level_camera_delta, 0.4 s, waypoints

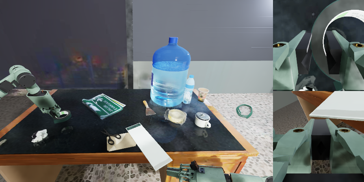R 146 558 332, -90 29 32, 40 31 86, 0. L -494 493 637, 1 94 34, 100 -1 -2, 16. Base. Camera 568, 0 46 89, 100 0 0

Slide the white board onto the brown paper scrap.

R493497497529490478500 L500483500500500500484
